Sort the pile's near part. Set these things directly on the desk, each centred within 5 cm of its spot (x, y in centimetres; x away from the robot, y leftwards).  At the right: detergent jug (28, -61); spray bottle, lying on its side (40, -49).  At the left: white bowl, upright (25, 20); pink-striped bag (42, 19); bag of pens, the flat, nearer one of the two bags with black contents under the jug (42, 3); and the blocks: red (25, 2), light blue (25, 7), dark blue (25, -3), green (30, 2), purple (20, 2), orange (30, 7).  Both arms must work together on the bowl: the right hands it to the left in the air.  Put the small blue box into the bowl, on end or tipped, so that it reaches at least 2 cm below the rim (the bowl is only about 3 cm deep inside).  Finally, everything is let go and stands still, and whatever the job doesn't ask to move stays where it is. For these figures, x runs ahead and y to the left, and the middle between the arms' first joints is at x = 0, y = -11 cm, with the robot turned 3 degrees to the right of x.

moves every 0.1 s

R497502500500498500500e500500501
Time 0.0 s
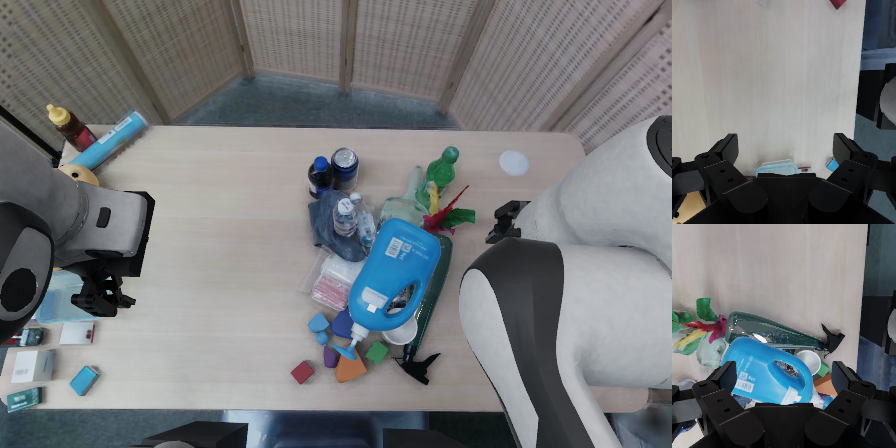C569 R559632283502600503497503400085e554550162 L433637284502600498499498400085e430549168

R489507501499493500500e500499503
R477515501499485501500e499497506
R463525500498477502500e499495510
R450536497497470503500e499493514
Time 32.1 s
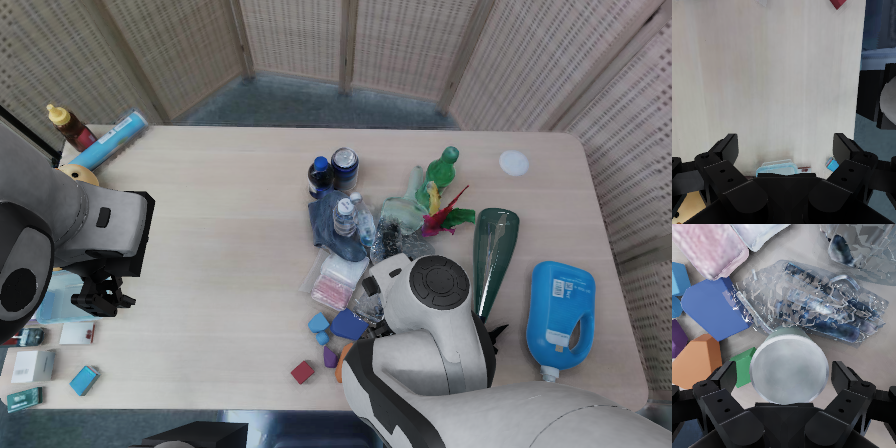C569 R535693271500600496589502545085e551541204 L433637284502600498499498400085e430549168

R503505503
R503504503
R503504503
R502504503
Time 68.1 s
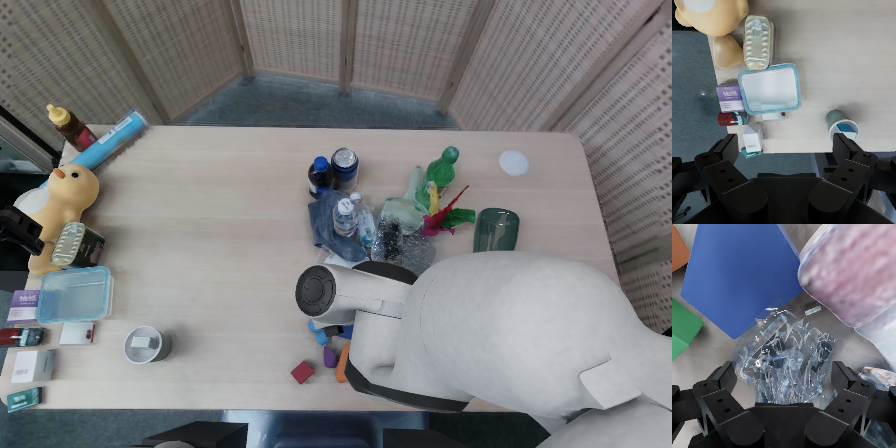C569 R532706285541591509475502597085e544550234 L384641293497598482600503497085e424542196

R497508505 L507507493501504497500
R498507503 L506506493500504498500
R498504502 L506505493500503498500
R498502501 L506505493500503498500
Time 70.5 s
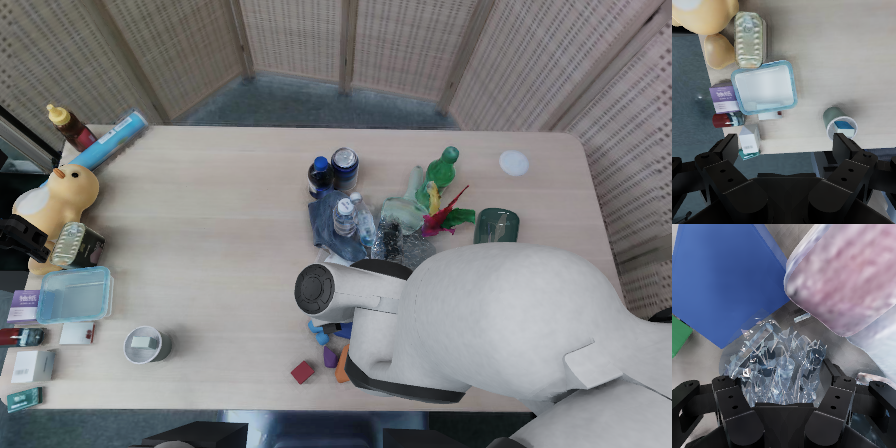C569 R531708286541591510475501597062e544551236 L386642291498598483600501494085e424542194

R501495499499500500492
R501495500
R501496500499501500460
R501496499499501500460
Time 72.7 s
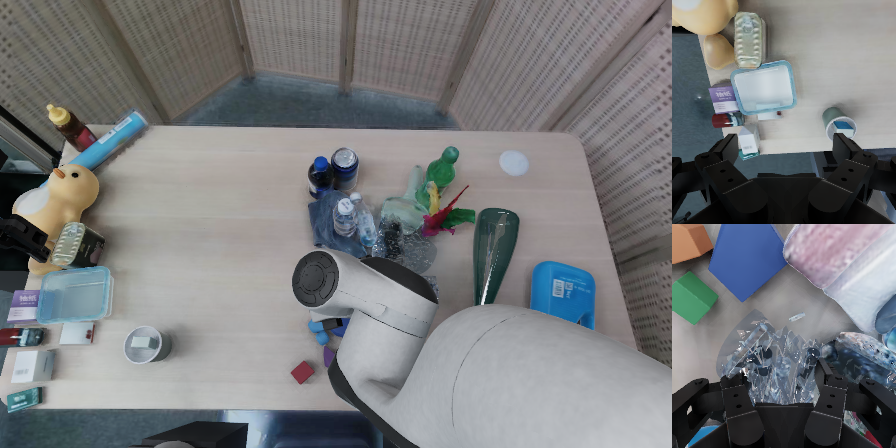C569 R531691286540591510476500597054e547544218 L386642291499599483600500494085e424542194

R503500496
R503499497
R503499497
R503499497
R503499497
R503499497
R502499497
R502499498
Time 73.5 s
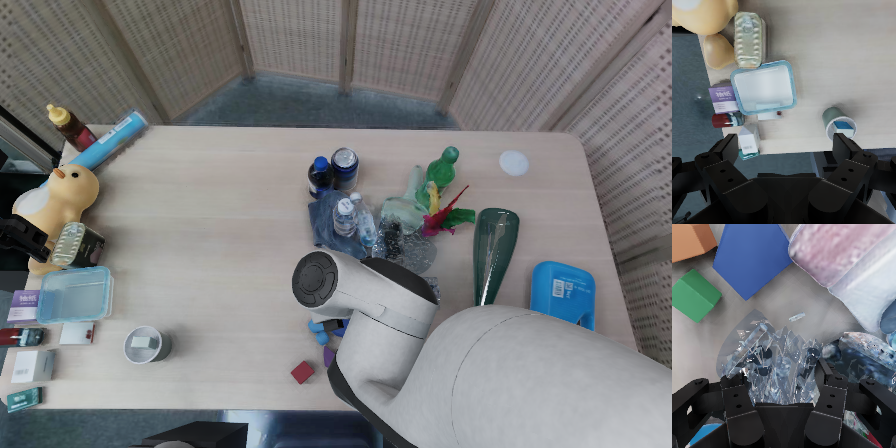C569 R532691286541591509476501597054e547544217 L386642291499599483600500494085e424542194

hold
hold
hold
R487498501
R474496501
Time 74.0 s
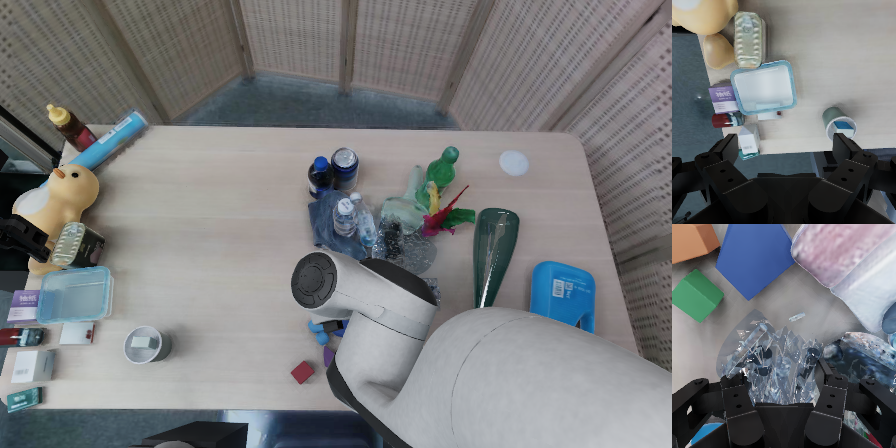C569 R531691285541591509476501597054e547544217 L386642291499598483600500494085e424542194

R452493504500502500490
R434491508
R419492513501504500490
R411497517500505500490
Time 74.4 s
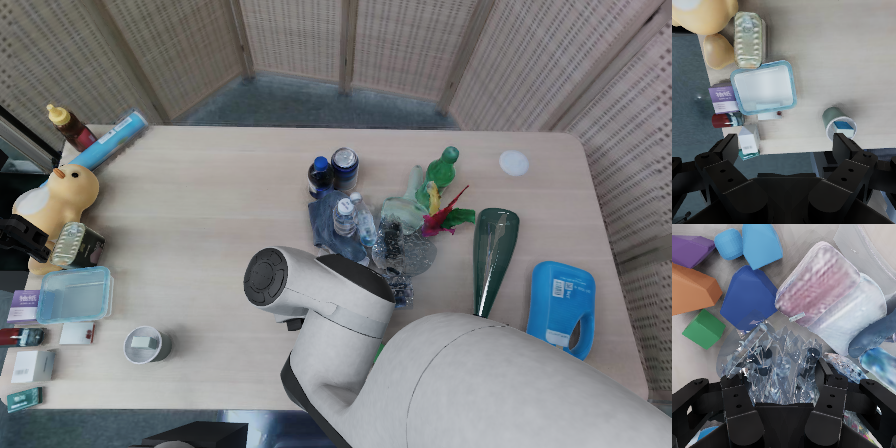C569 R514686286540591510476500597054e543544218 L386642291499598483600500494085e424542194

R408504521499506500490
R408510525499507499490
R410517530499507499490
R411521534498508499490
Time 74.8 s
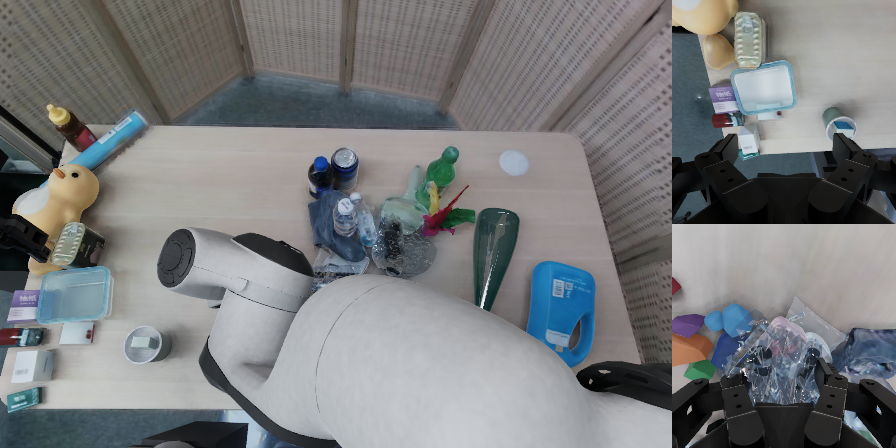C569 R489683291540591509478500598054e535550228 L386642291499599483600500494085e424542194

R412525538498508499490
R413527542499508499490
R420531542499507499490
R428535541500507499490
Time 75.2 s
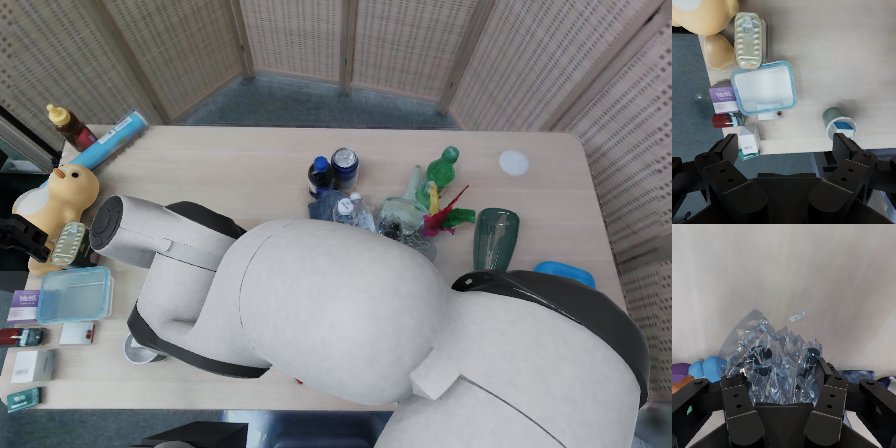C569 R466686299540592506482501598054e525561242 L386642291499599483600500494085e424542194

R445542535500506498490
R459549531501505498490
R474551524502504497490
R484550520503504497490
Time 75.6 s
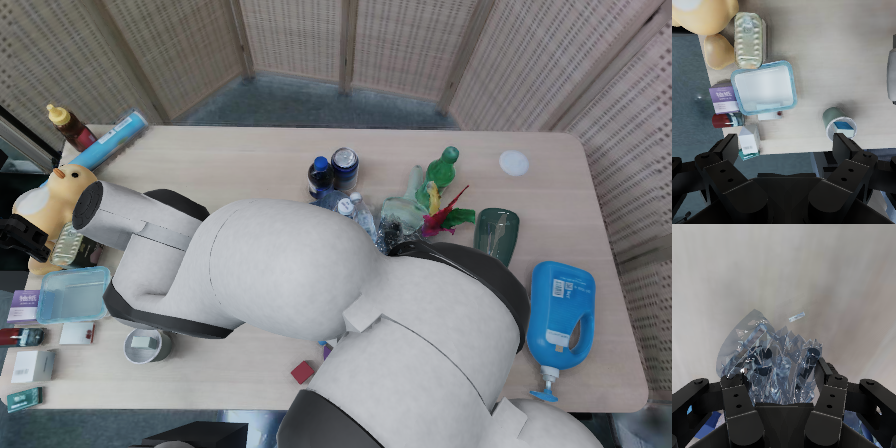C569 R455697304539592502485505599054e516573250 L386642291499599483600500494085e424542194

R491543517504503497490
R493536515505502497490
R494525515505501498490
R493518514506501499490
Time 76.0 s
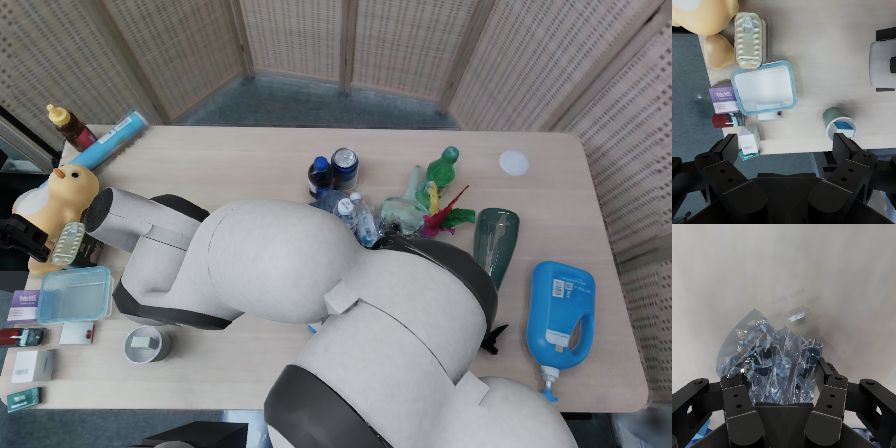C569 R455705305541591500486506599054e514579253 L386642291499599483600500494085e424542194

R493512514506501499528
R494510514506501499528
R494510513506501499528
R495511512506501499521
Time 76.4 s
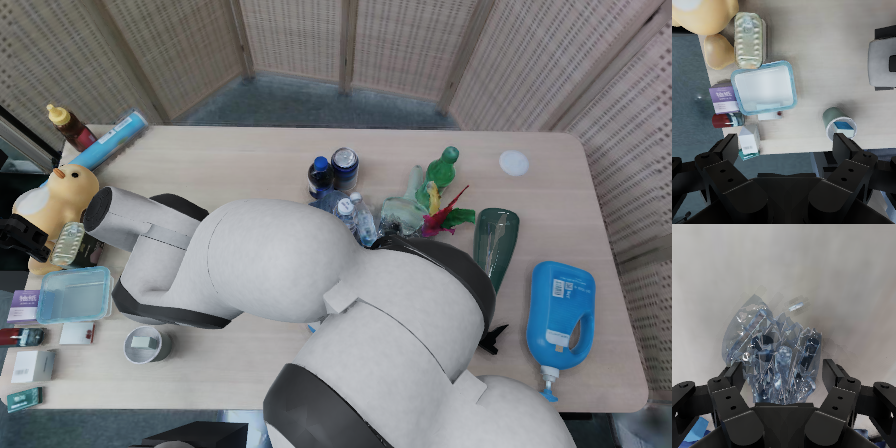C569 R454704306540591500487506599073e513580254 L386642291499599483600500494085e424542194

R499509508505501499513
R503507504505501498505
R503507504505501498500
R503507504505501498500
R503507505505501499500
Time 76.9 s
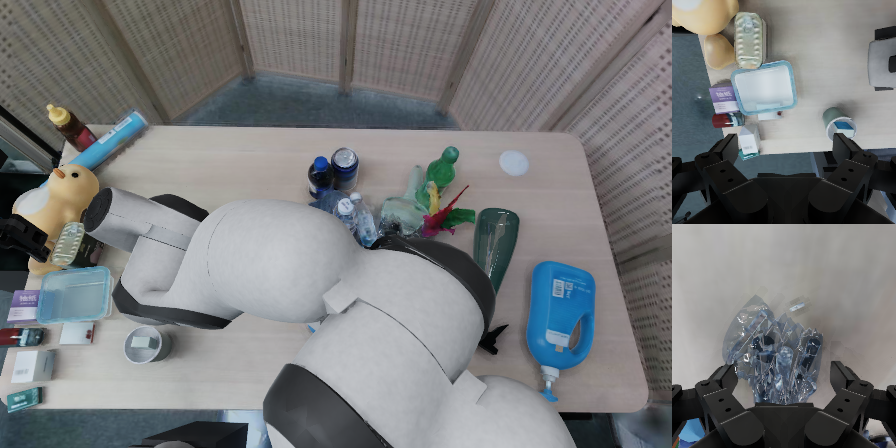C569 R454705305541591500487505599082e513580254 L386642291499599483600500494085e424542194

R503506505505501499500
R502506505505500499500
R501505506505500499500
R500505506504500499500
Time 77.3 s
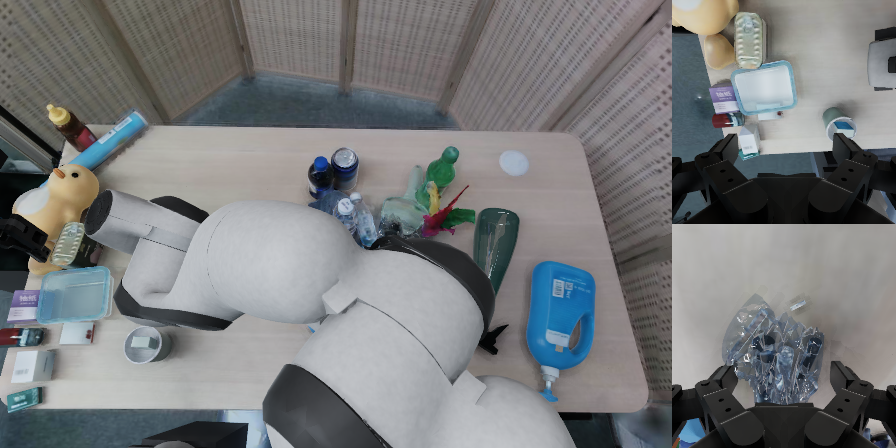C569 R455705305541591501487505599082e513580253 L386642291499599483600500494085e424542194

R500505506504500500500
R500505506504500500500
R500505506504500500500
R500505506504500500500
R500505506504500500500
R501504505503500500500
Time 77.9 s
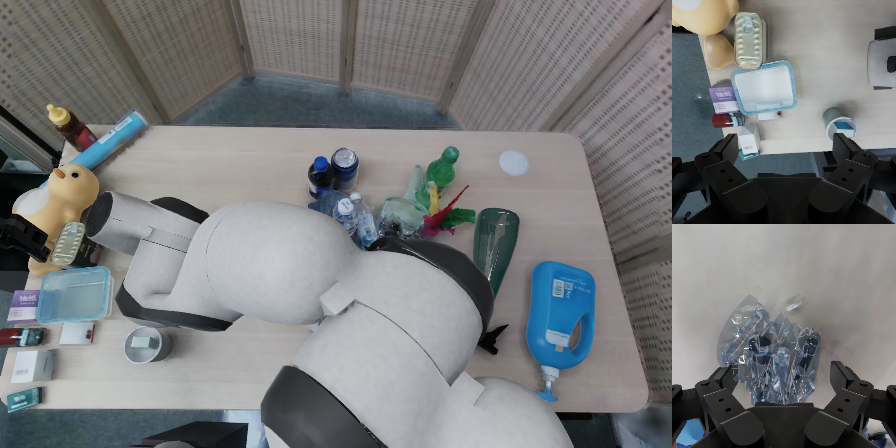C569 R455706306541591503487503599082e513580253 L386642291499599483600500494085e424542194

R500503503
R500502501
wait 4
R502488499
R503475497
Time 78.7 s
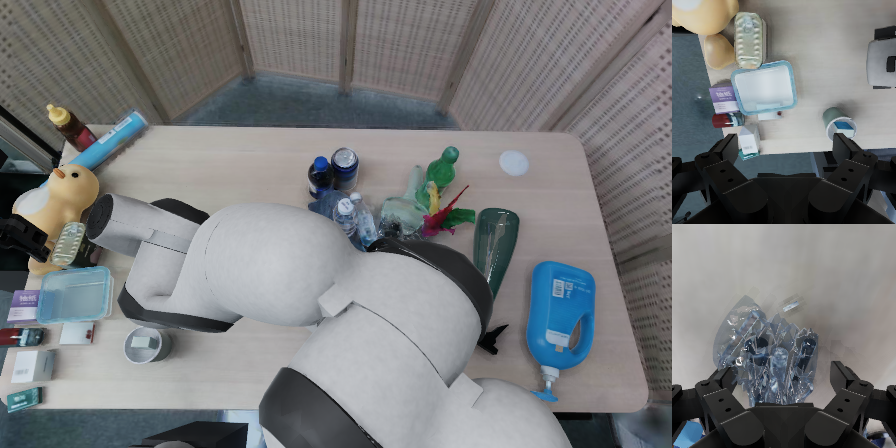C569 R455705307541591504487501599082e513579253 L386642291499599483600500494085e424542194

R508458495500500499467
R513445491500500499467
R520450485499512500469
R525460479498524502478
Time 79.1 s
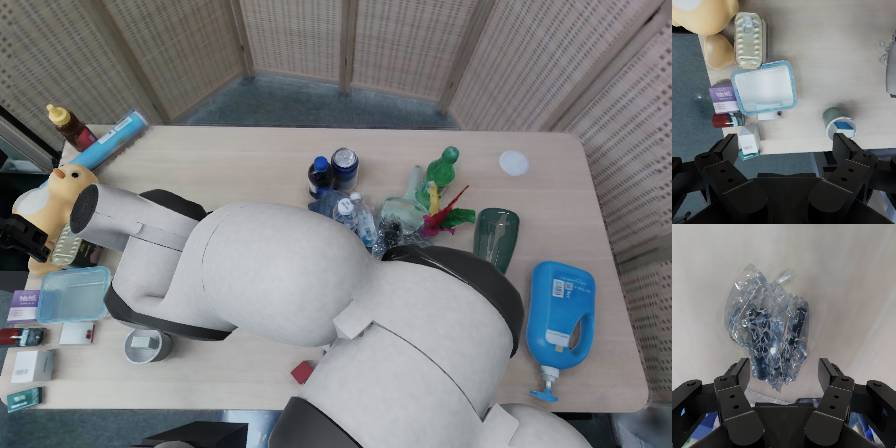C569 R457693306541591505492498600057e516572249 L386642291499599483600500494085e424542194

R533475474498535503487
R540487472498541503500
R544494469498544503500
R546496468498545503500
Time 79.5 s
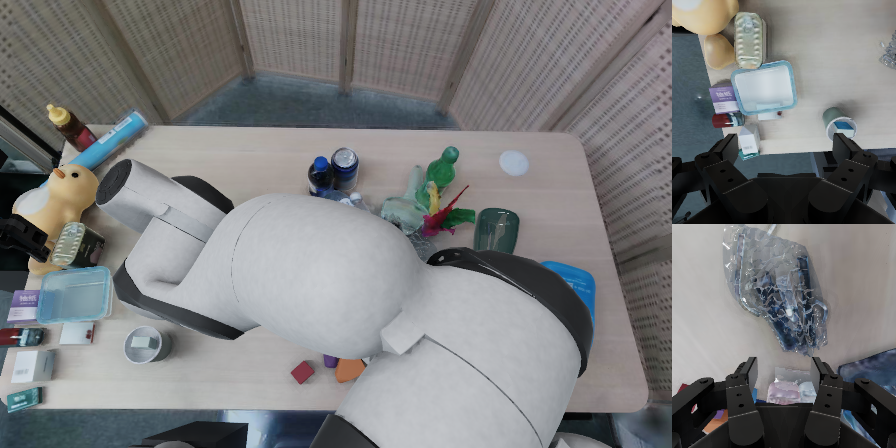C569 R467689300538592490532497595049e523565246 L386642291499599483600500494085e424542194

R545497468500545504500
R544496468500545504500
R544495467501545504500
R545494466501544505500
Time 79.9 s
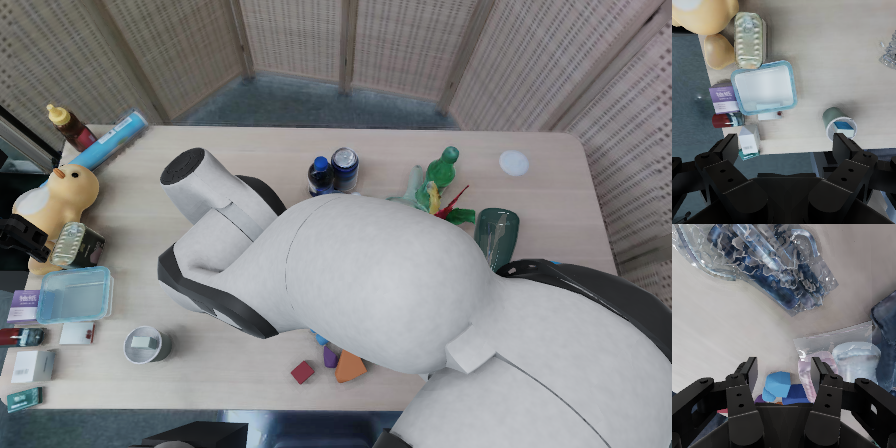C569 R480689293527593476571498571049e531558241 L386642291499599483600500494085e424542194

R546494465502544505500
R547494465502545504500
R549495463502545503500
R551495463503545502500
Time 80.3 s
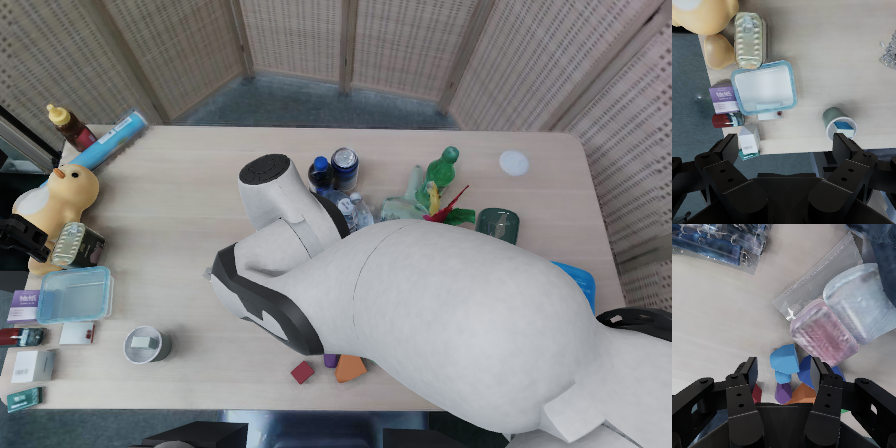C569 R494689284511594469595500532049e539550232 L386642291499599483600500494085e424542194

R553496462504545501500
R555497461504545501500
R557497460504545500500
R558497460504545500500
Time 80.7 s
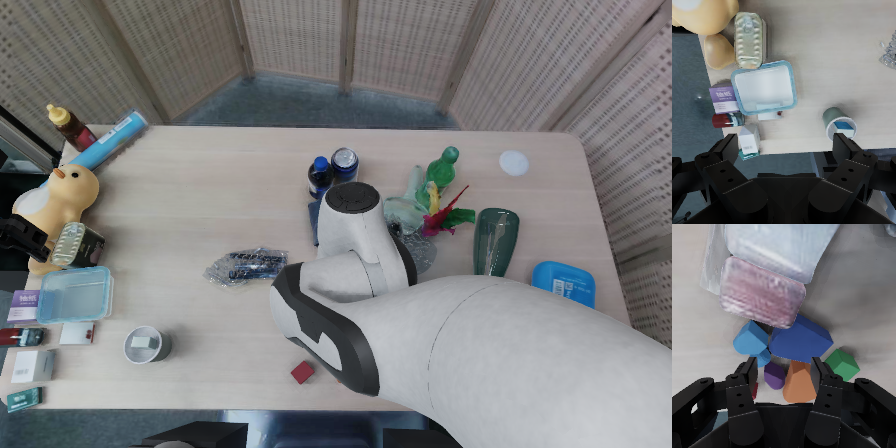C569 R510690274497595470599499486049e546545220 L386642291499599483600500494085e424542194

R555497463504542500500
R552497465505539500500
R541497472504532500500
R532497478503525500500
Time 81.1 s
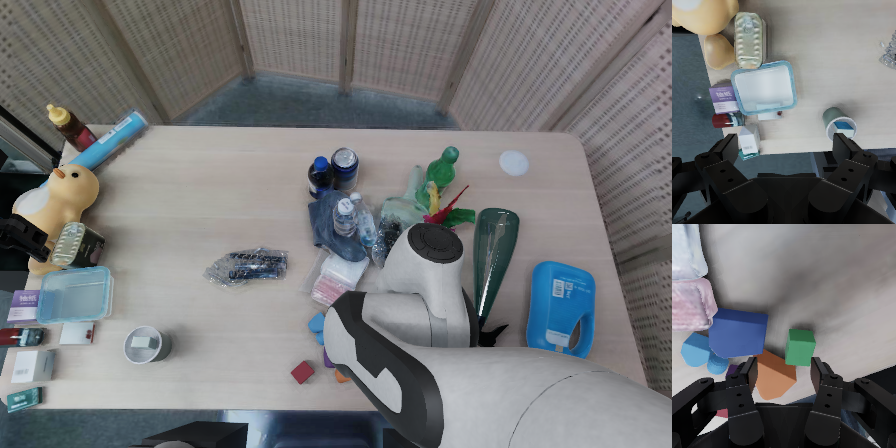C569 R525691265487596477587499450049e551542207 L386642291499599483600500494085e424542194

R517496487502515501500
R507497493502509501500
R501497498501505501500
R499498499
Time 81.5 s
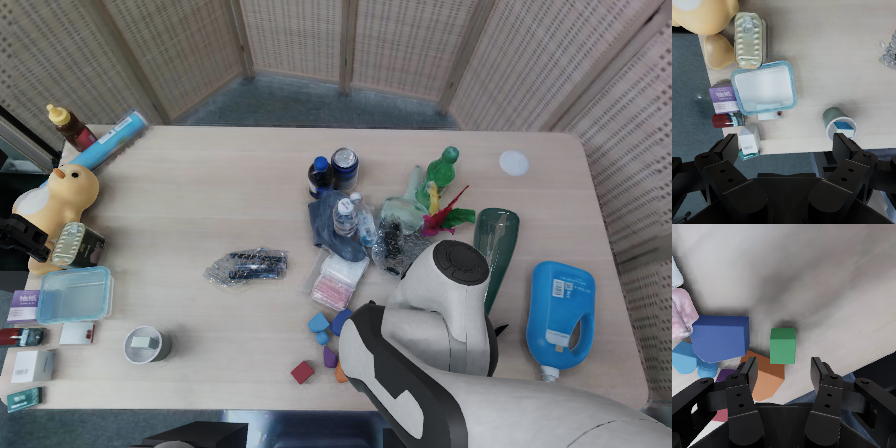C569 R529690262486597480582500443049e553541201 L386642291499599483600500494085e424542194

R498499500
hold
hold
hold
hold
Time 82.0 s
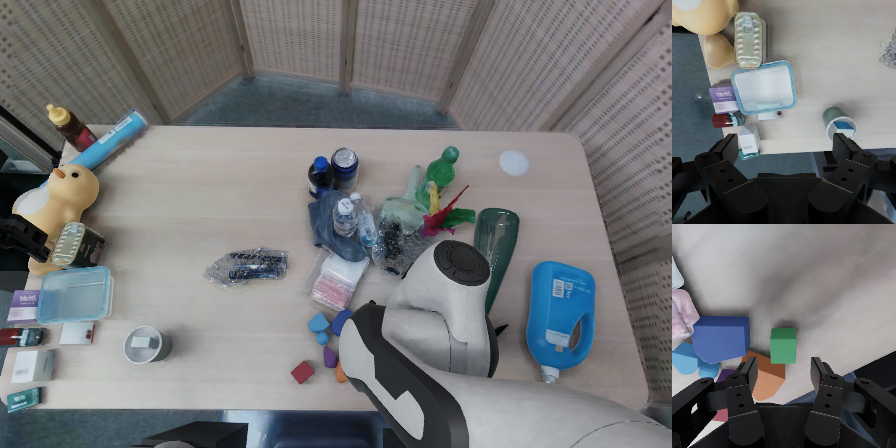C569 R529690263485597480581500442049e553541201 L386642291499598483600500494085e424542194

hold
hold
hold
hold
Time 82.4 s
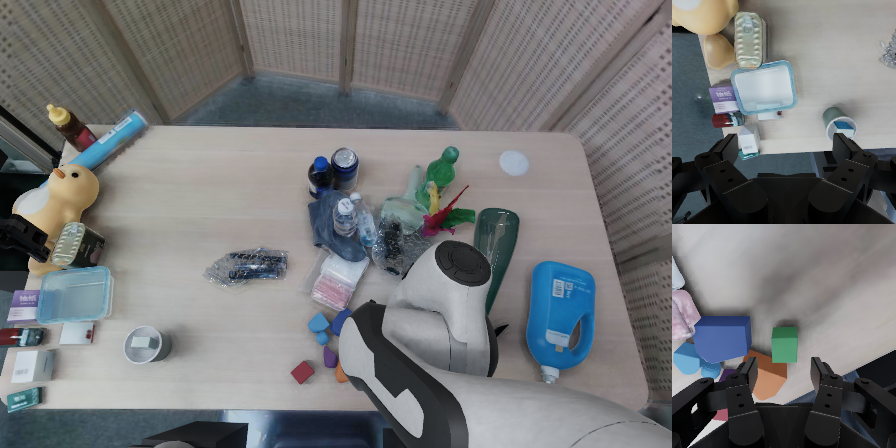C569 R528690263485597480581501441049e552541201 L386642291499598483600500494085e424542194

hold
hold
hold
R499510499
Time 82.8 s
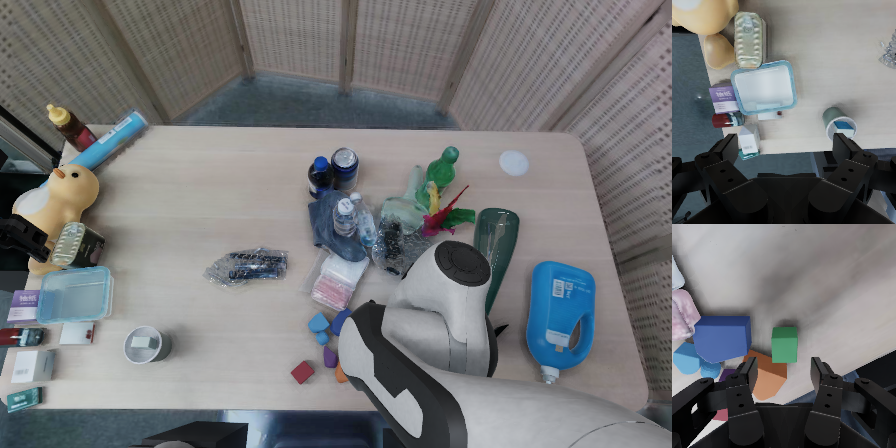C569 R528690263485597480581501441049e552541201 L386642291499598483600500494085e424542194

R497520499500501500500
R495531497
R494539495
R493539494
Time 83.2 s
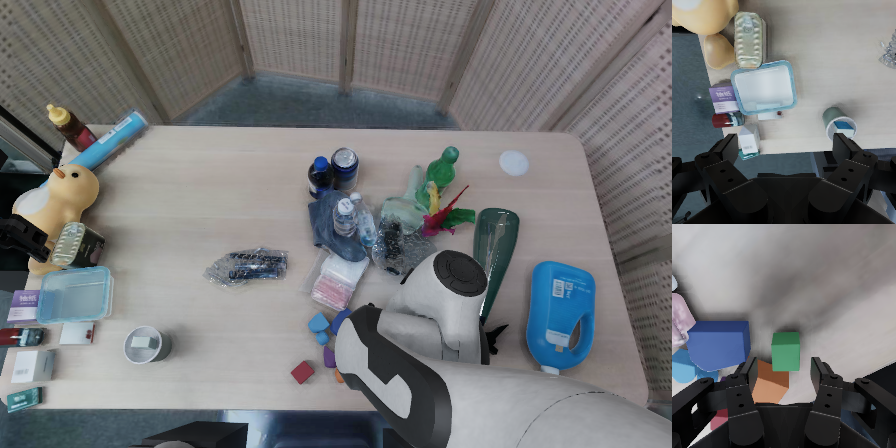C569 R528696262484597482580502440049e551542207 L386642291499598483600500494085e424542194

R493536495
R493531497
R493527500
R493519502
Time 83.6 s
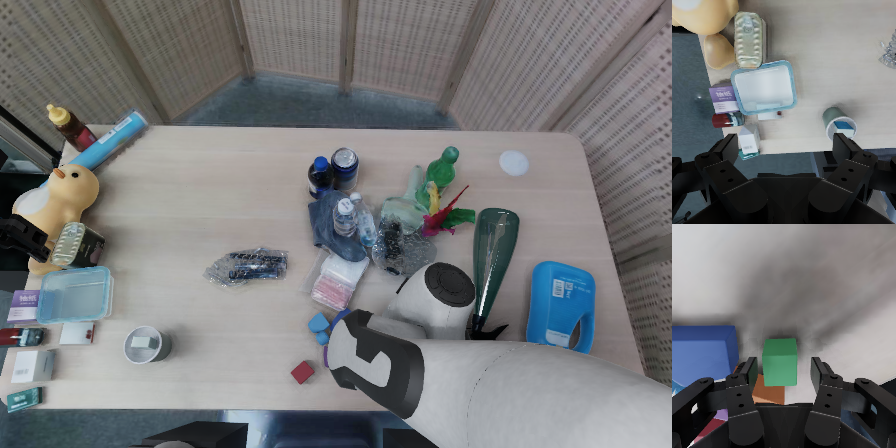C569 R527703259484597481580501440049e548544217 L386642291499598483600500494085e424542194

R493513504
R494509504500499500460
R494506505500500500460
R495505504500500500460
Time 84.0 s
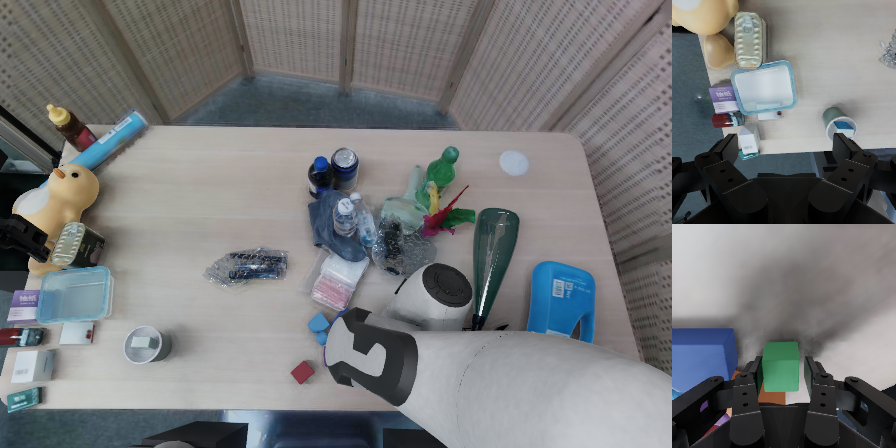C569 R527705260484597481580501440033e547544220 L386642291499598483600500494085e424542194

R495505504500499500463
R495506503500499500472
R495506503500499500472
R496496500500500500472
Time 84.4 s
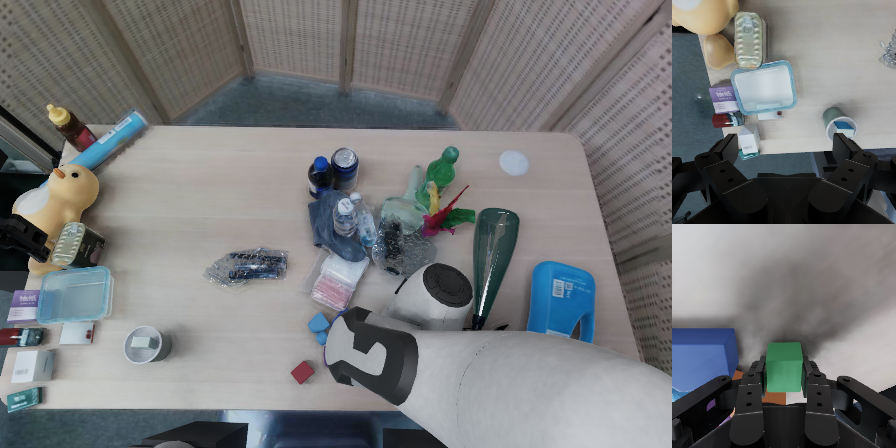C569 R527705260484597481580501440028e548544219 L386642291499598483600500494085e424542194

R498487497
R498474496
R500463495
R501461495
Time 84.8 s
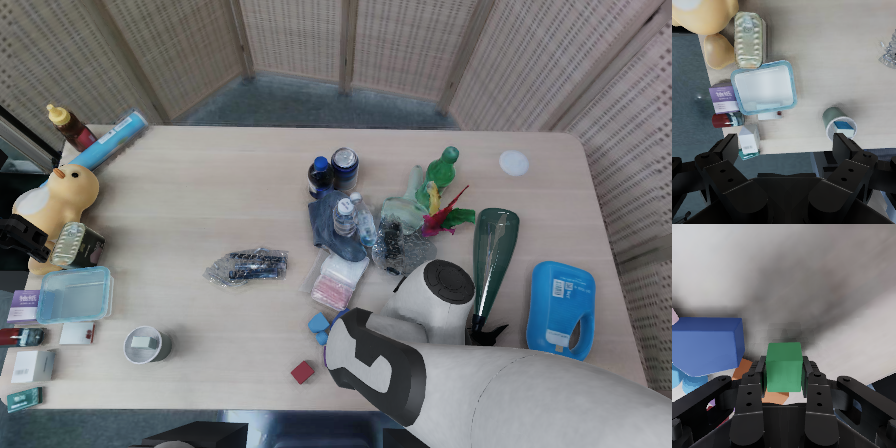C569 R526700260483597480580502441028e549543213 L386642291499598483600500494085e424542194

R504464496
R505475496
R506486496
R505494495
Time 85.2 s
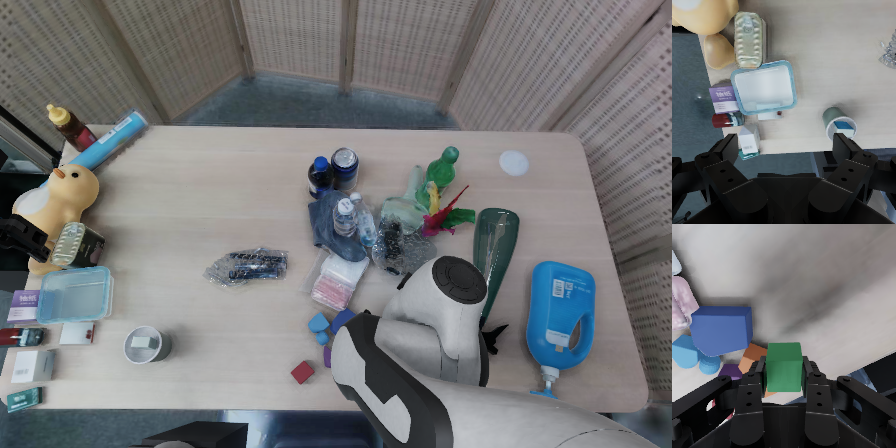C569 R526692260482597482580504440028e551541201 L386642291499598483600500494085e424542194

R505498495498501497490
R504500496498500497490
R503500497498500498490
R503499498
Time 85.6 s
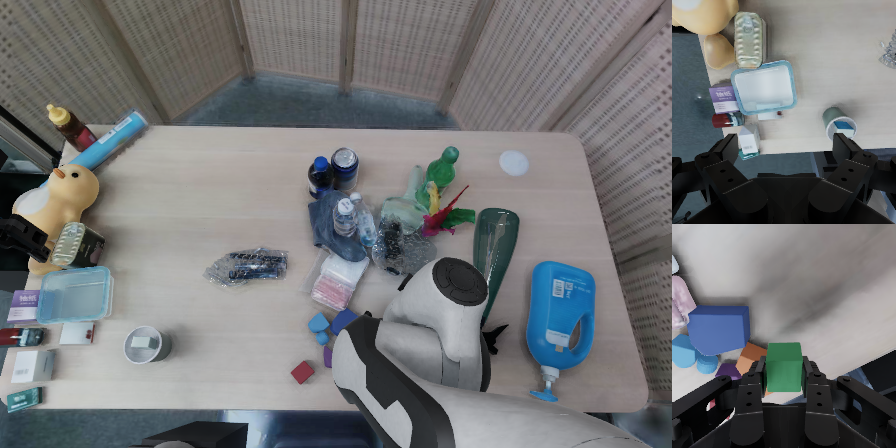C569 R526692259483597482580503441028e552541200 L386642291499598483600500494085e424542194

R503499498
R503499498
R503499498
R503499498
R502499498
hold
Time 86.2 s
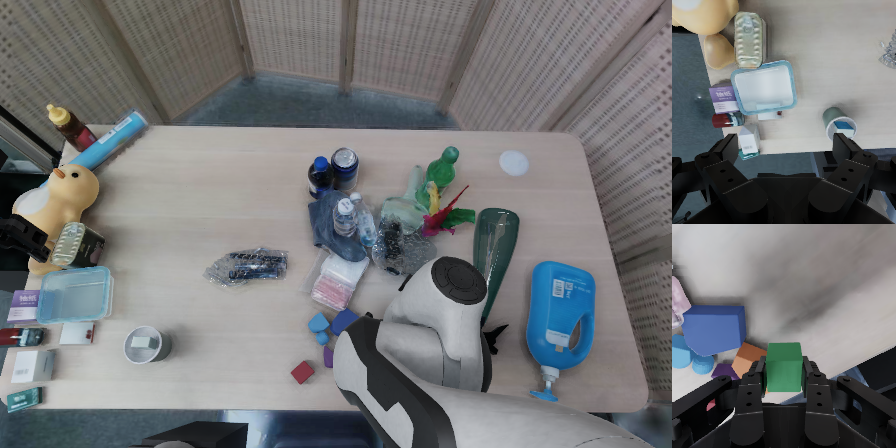C569 R527692258484597481581501441028e552541200 L386642291499598483600500494085e424542194

hold
hold
hold
R487498505500494500490
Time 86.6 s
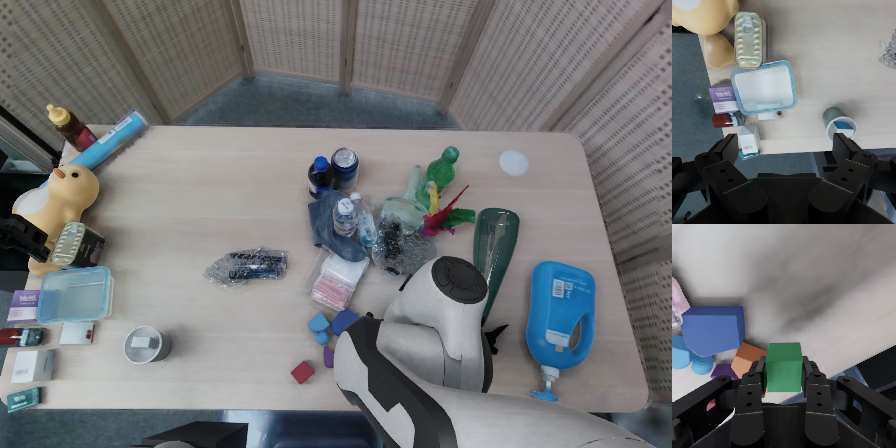C569 R527692258484597481581501441028e552541200 L386642291499598483600500494085e424542194

R474498509500488500490
R452497516500477500490
R433498521499469500490
R419500525498462500490
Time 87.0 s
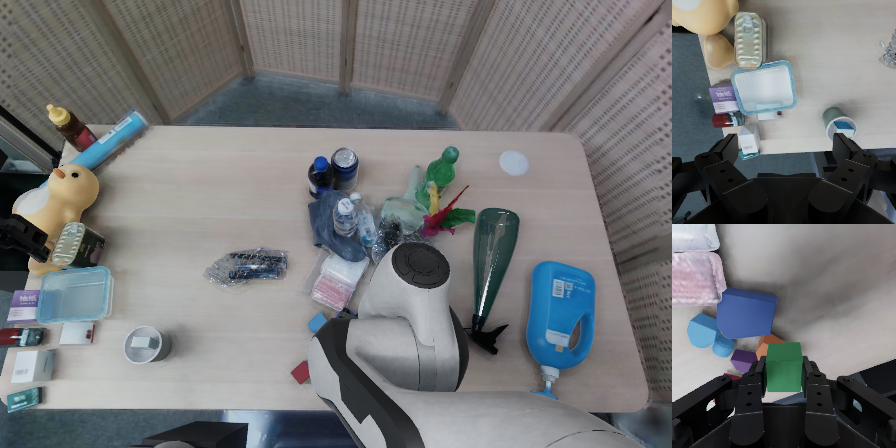C569 R516689262490597480592501460028e550542203 L386642291499598483600500494085e424542194

R411504527497458501490
R408508528497464501490
R407512529496471502490
R407515529495477502490
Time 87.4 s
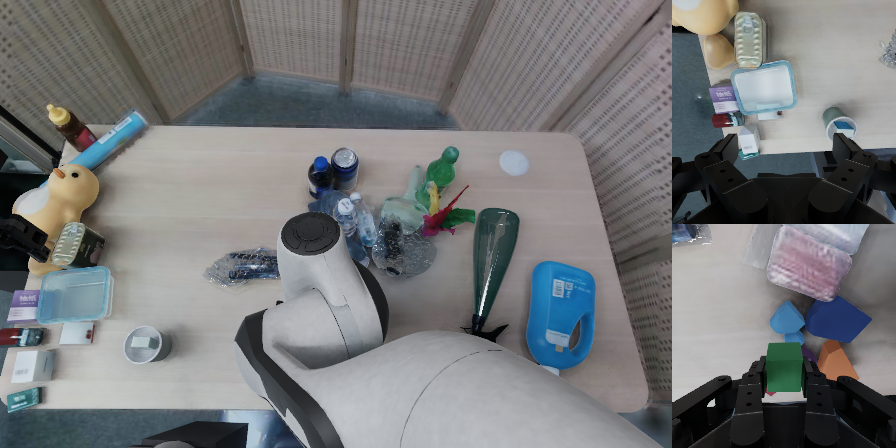C569 R493687270499598479600500494028e543544216 L386642291499598483600500494085e424542194

R407516529495481501490
R413519527495484501490
R417521524496486501490
R433530518496490501490
